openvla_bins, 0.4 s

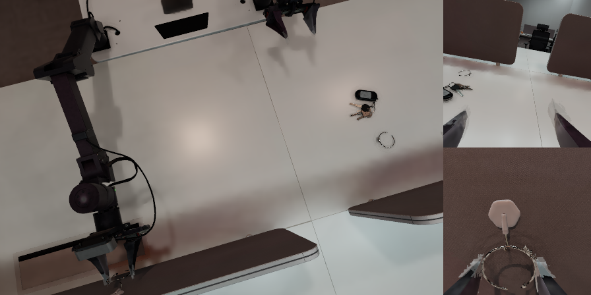R -230 281 584, 27 95 -16, -96 27 -5, 53. L 224 -332 746, 30 94 -18, -94 25 -23, 88. Camera 829, 0 -19 -98

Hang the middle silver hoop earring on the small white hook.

129 137 126 128 128 128 138 128 128 128 128 128 128 255
